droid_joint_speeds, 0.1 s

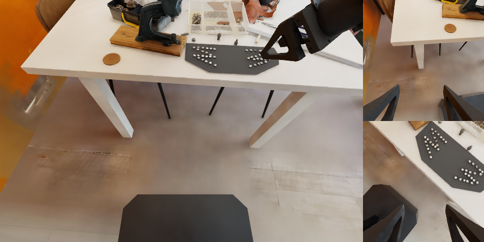R joints -69 55 63 -126 -79 -27 74, 514 -172 172, 41 34 -84, 64 -77 0, 60. L joints -31 -57 54 123 77 -3 -72, 409 450 179, 73 -13 -67, -17 -99 1, 64. Torso joints 140. Base. Camera 218 23 383, 50 0 -87, 0 -100 0

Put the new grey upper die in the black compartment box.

[0.00, 0.00, 0.00, 0.00, 0.00, 0.00, 0.00, 0.40, 0.00, 0.00, 0.00, 0.00, 0.00, 0.00, 0.00, 0.36, 0.000, 0.048, -0.013, 0.01]
